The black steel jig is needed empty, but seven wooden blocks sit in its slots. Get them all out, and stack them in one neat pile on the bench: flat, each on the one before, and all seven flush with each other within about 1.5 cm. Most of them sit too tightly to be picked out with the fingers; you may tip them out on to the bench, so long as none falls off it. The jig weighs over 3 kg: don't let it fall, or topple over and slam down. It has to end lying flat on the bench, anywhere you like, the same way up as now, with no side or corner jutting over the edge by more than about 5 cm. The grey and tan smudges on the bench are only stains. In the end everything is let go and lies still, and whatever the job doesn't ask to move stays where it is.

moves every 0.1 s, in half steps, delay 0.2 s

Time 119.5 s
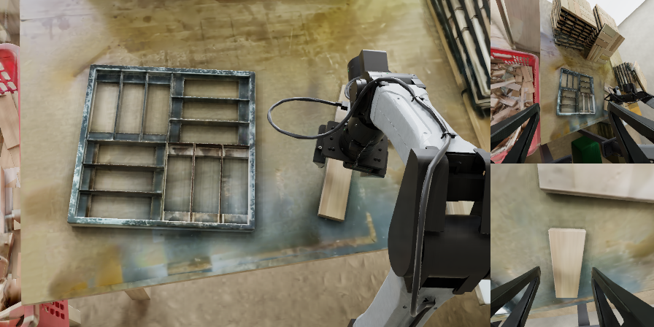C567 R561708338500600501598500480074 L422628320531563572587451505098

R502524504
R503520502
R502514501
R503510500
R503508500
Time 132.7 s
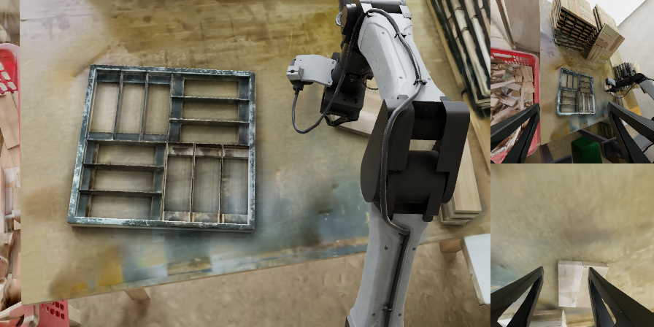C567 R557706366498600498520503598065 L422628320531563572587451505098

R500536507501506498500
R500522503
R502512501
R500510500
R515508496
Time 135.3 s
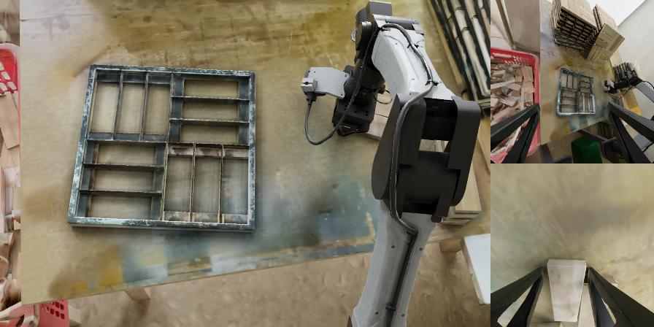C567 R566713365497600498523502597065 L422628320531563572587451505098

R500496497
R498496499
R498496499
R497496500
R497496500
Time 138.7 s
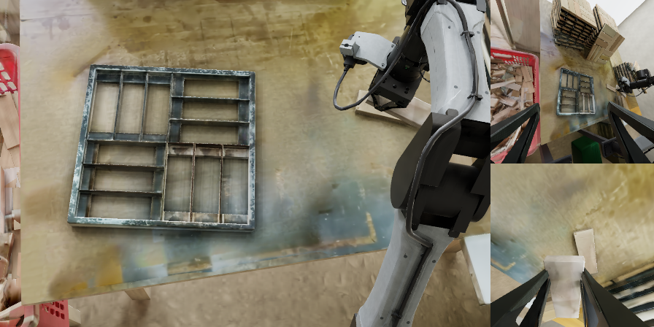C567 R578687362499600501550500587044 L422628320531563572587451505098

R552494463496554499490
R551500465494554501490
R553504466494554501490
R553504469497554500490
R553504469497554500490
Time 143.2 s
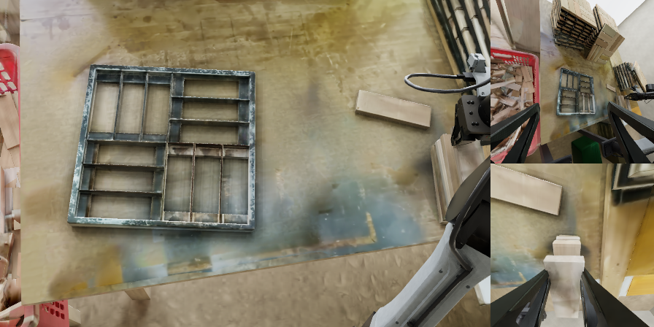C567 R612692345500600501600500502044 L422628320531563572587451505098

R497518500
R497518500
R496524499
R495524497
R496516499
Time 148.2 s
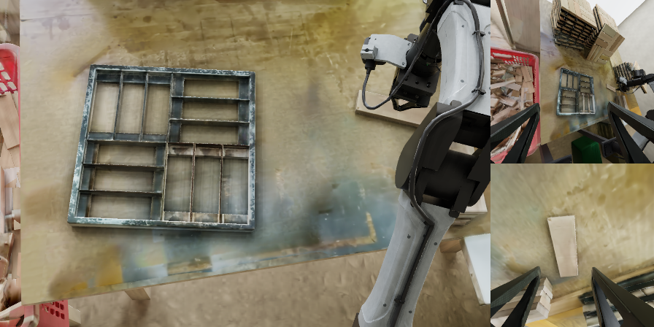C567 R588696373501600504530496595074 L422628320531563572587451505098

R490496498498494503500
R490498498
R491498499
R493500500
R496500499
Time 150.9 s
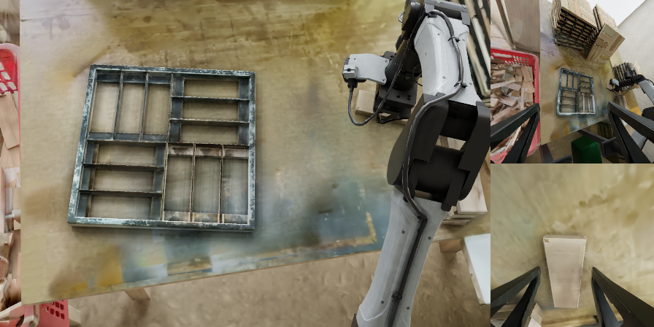C567 R584711373498600499520501598074 L422628320531563572587451505098

R498510496497498500460
R498504499498498499460
R502500501500500500460
R502500501500500500460
R500500500500500500460
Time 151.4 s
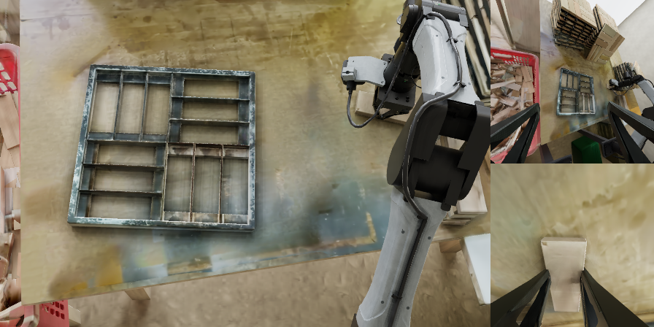C567 R584712373498600498519502598043 L422628320531563572587451505098

R502498501500500500460
R502500501
hold
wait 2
R502454501
R502406501
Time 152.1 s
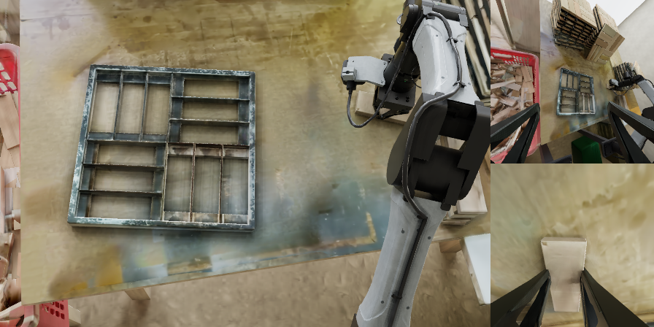C567 R584712373498600498519502598043 L422628320531563572587451505098

R511376488506514499490
R519366462508530499490
R525378437507544500490
R533370438513552499490
R545382446514560498490
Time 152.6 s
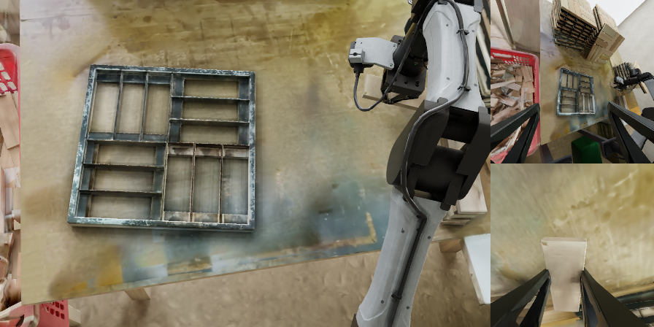C567 R584698372499600500525500597043 L422628320531563572587451505098

R547408450510562500490
R542446446502562501490
R540470443495562504490
R538476441495562504490
R541470445496562502490
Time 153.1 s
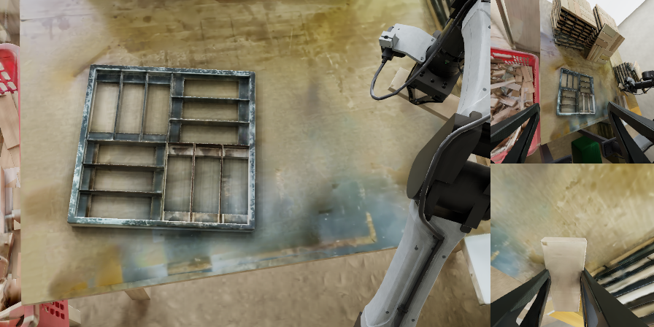C567 R592686364500600503555498584043 L422628320531563572587451505098

R541464445499562502490
R539460447500562500490
R537462443501562498490
R536462445502562497490
R538466446505562496490
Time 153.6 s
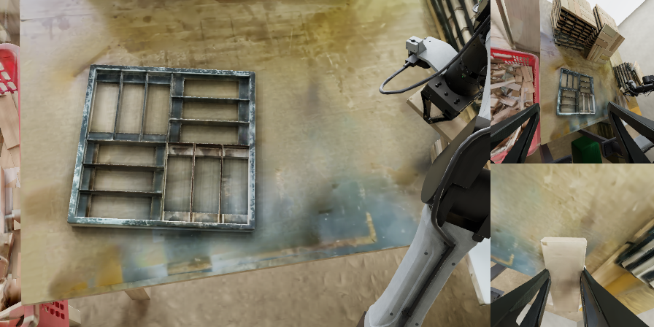C567 R600687355497600497580504560043 L422628320531563572587451505098

R540468453506564495490
R542476456509560494490
R540480464510554492490
R532482471510548492490
R526478479511540491490
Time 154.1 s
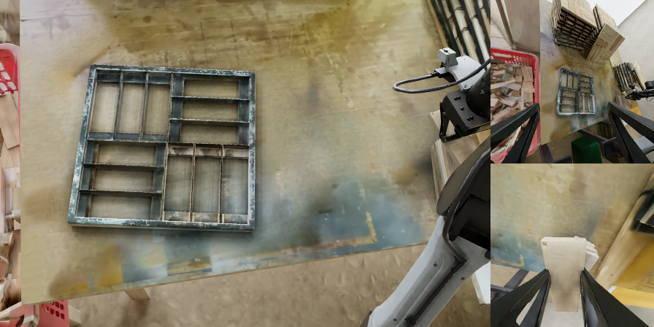C567 R606688345496600494595506531043 L422628320531563572587451505098

R523476484511534491490
R522476486511528491490
R522476486510526492490
R523476484510526492490
R523476484510526492490
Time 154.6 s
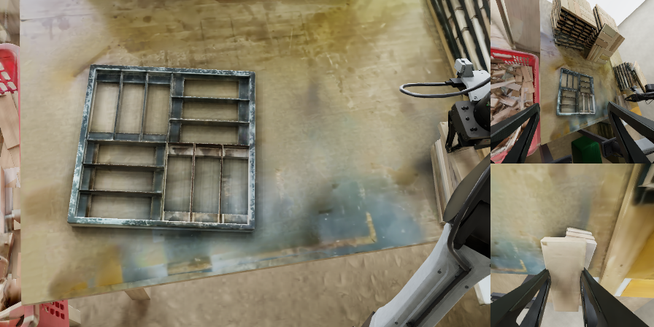C567 R609691342496600495599505514043 L422628320531563572587451505098

R519474487510522492490
R516470491510516492490
R511468495510512492490
R509468494510510492490
R509468494509510494490
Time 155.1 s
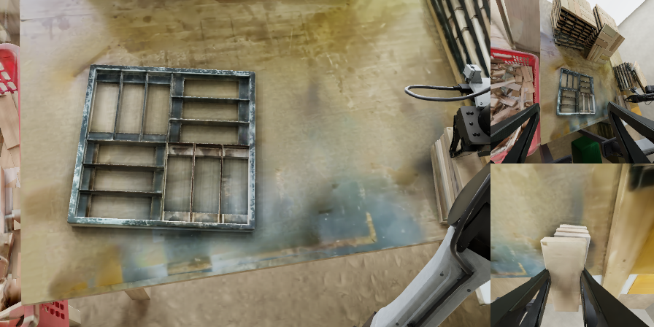C567 R611692340496600496600504507043 L422628320531563572587451505098

R509468494509508494490
R509470497509508494490
R507482497505506496490
R501494498
R500504500
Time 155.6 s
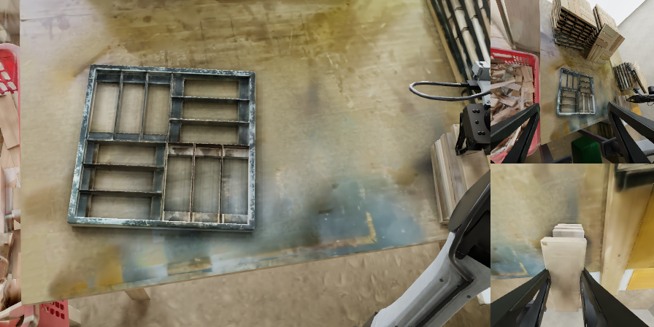C567 R612687339499600500600501503043 L422628320531563572587451505098

R500506500
R500506500
R500506500
R500506500
R500506500
R500506500
R500506500
R500506500
R500514500
R500522500
R499526502
R500526503
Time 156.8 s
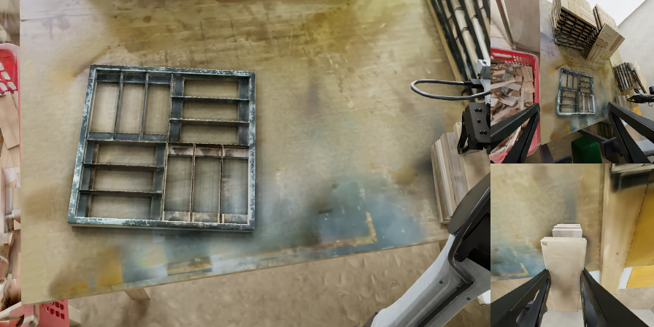C567 R612688339499600500600501502043 L422628320531563572587451505098

R501524506
R502524504
R502524504
R502520504
R500514503
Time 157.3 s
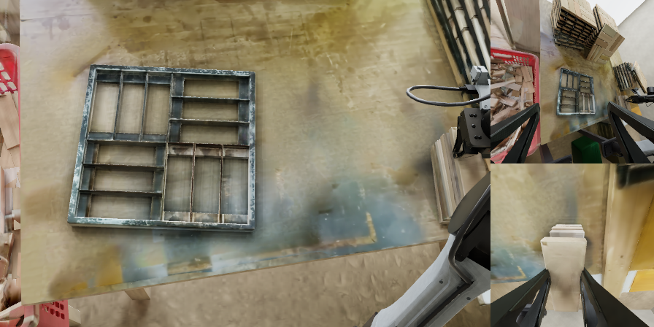C567 R612692339499600500600501502044 L422628320531563572587451505098

R500510503
R499508502
R499506502
R500506500498498499523
R500506500498498499523
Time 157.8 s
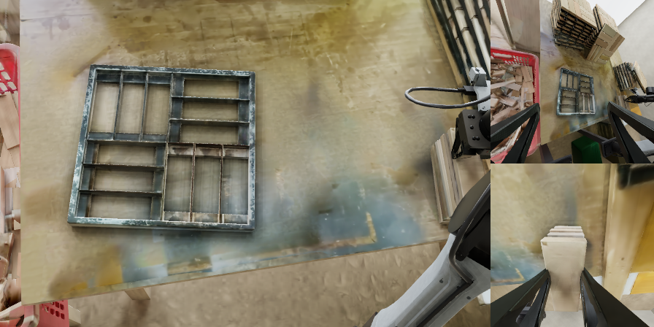C567 R612693340499600501600501502044 L422628320531563572587451505098

R498506499498498499521
hold
hold
hold
hold
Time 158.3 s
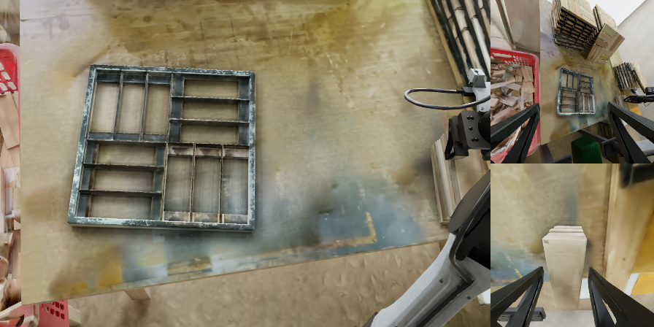C567 R612693339499600500600501502065 L422628320531563572587451505098

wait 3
R500454500
R500408500
R480402508506500499533
R458420507506500499533
R438454498502500501516
R448462498
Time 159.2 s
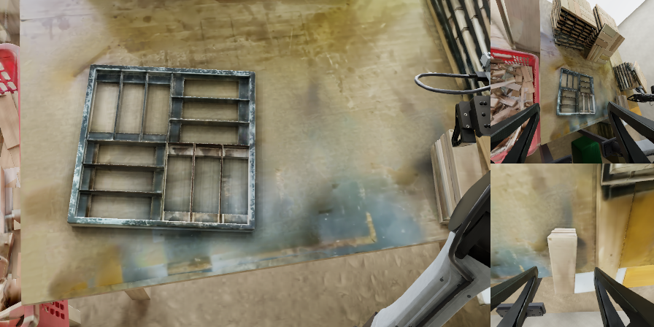C567 R612684342501600502600499502097 L422628320531563572587451505098

R460458499508504499500
R470456498509506497500
R470458501512504496500
R469460505512504496500
R473462508512502496500
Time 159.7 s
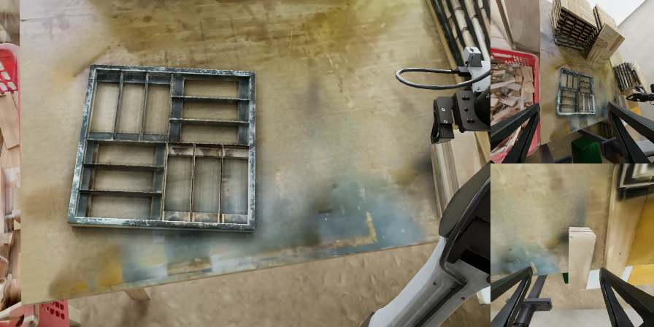C567 R605682342501600502600499503097 L422628320531563572587451505098

R478462511512504496500
R479464510512504496500
R478464507512502496500
R481464506512502496500
R488466506509502497500
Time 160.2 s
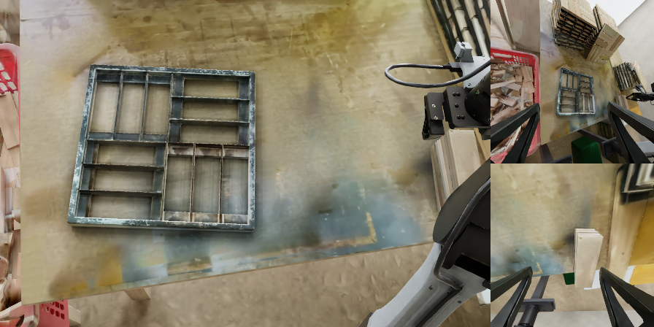C567 R600680343501600503600499503097 L422628320531563572587451505098

R494468505509502497500
R495470504509502497500
R495470504509502497500
R495470504509502497500
R497472505509502497500
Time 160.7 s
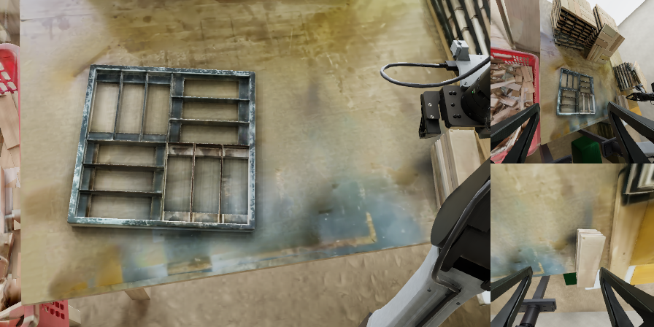C567 R600679343502600504600498503097 L422628320531563572587451505098

R497480505507502497500
R498492503
hold
hold
hold
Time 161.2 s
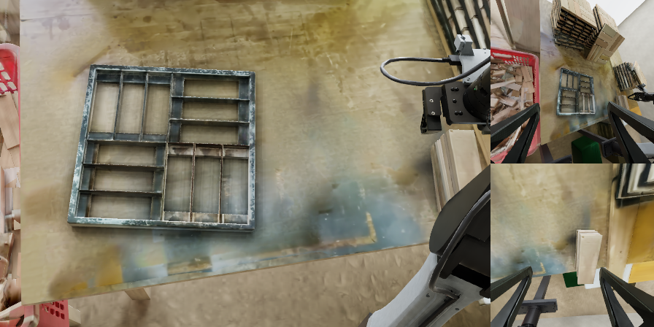C567 R599676343503600507600497502097 L422628320531563572587451505098

hold
hold
hold
hold
hold
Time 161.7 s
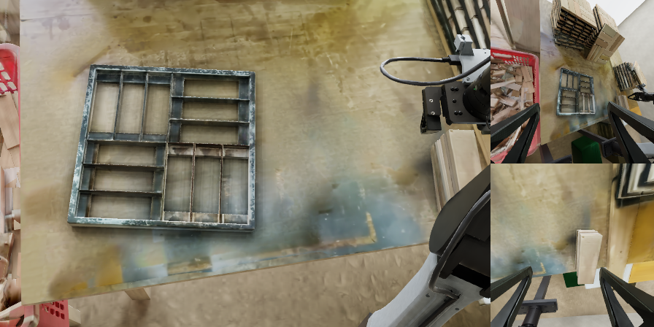C567 R599676343503600507600497502097 L422628320531563572587451505098

hold
hold
hold
hold
hold
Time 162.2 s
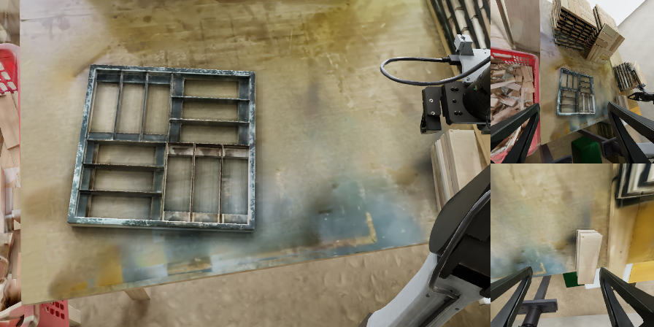C567 R599676343503600507600497502097 L422628320531563572587451505098

hold
hold
hold
hold
hold
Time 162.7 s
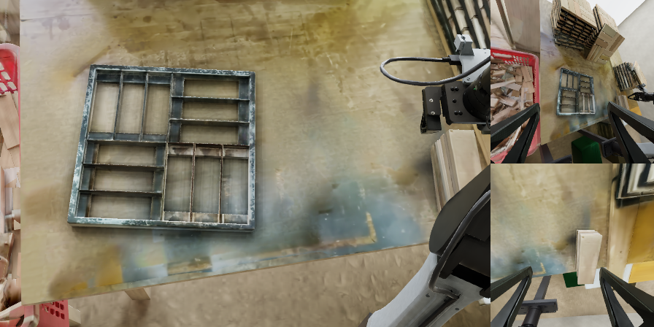C567 R599676343503600507600497502097 L422628320531563572587451505098

done
